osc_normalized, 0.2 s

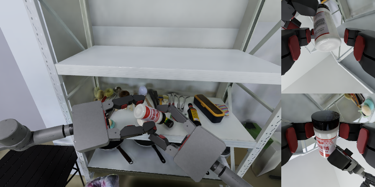R 618 -63 220, 68 71 20, -30 51 -81, 43. L 594 -25 265, 35 -94 3, 79 31 53, 104. Base. Camera 130 0 623, 87 0 -50, 0 -100 1

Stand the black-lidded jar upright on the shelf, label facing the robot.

[-0.006, 0.008, -0.001, 0.010, 0.003, 0.004, 0.39, 0.023, 0.010, 0.022, -0.004, -0.005, 0.012, -1.00, 0.000, 0.000, 0.000]
